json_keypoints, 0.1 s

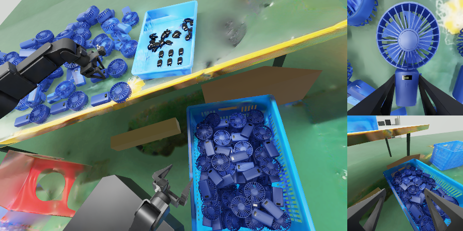R 436 -224 -78, 93 3 -36, 2 -100 -4, 86. L 602 302 27, 16 -14 -98, -67 -74 0, 47. Camera 454 -407 561, 21 46 -86, 56 -78 -28
{"right": {"points": [324.6, -228.5, -34.9, 435.1, -171.2, -76.4, 437.5, -277.4, -80.4]}, "left": {"points": [582.3, 319.7, 144.0, 579.3, 277.6, 26.8, 624.4, 327.3, 27.0]}}

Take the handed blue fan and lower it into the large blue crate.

{"right": {"points": [322.5, -234.1, -21.4, 429.4, -171.2, -54.6, 439.0, -261.4, -68.0]}, "left": {"points": [581.1, 315.6, 176.8, 591.3, 289.7, 59.5, 607.3, 307.0, 59.4]}}
